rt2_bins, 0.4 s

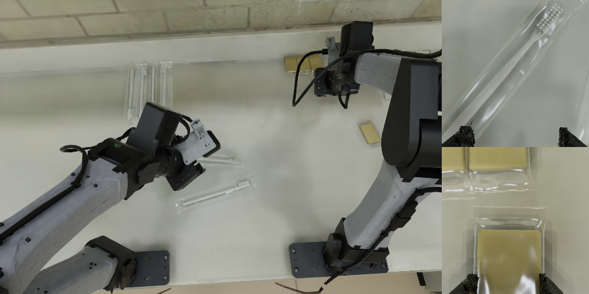R 433 -286 24, 43 -4 -90, -4 -100 2, 34. L 216 66 72, 26 -42 -87, -87 -49 -2, 47. Camera -12 7 702, 39 0 -92, -5 -100 -2

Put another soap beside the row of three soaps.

0 133 128 122 128 127 127 255 112 115 129 127 127 109 123
